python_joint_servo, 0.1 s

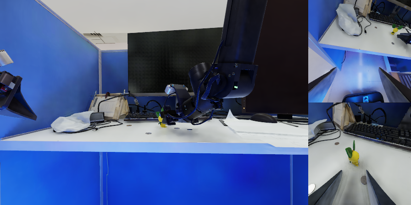R joints 22 122 49 50 -8 -3, 454 -90 27, 77 47 -42, 51 -86 -2, 52. L joints -24 26 1 -6 -9 -21, 222 231 60, 81 -18 -55, -5 -97 23, 88. Camera -30 -33 94, 100 0 0, 0 -100 -1
right.servo_j([0.383, 2.122, 0.848, 0.881, -0.147, -0.044])
right.gripper.move(0.052)
left.servo_j([-0.412, 0.456, 0.016, -0.109, -0.164, -0.372])
left.gripper.move(0.088)

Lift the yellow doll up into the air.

right.servo_j([0.392, 2.136, 0.872, 0.874, -0.130, -0.040])
